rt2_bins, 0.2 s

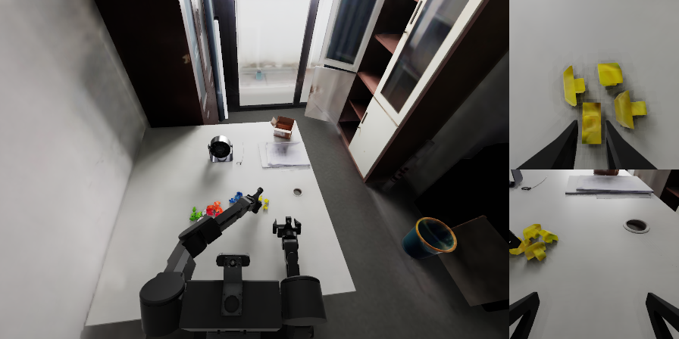R 437 -235 61, 93 0 -36, 1 -100 2, 99. L 560 -88 31, 45 -41 -79, -67 -75 0, 25. Camera -98 -53 1158, 63 -1 -77, -1 -100 1

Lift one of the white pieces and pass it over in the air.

0 128 128 128 128 128 128 1 122 133 145 129 129 128 188
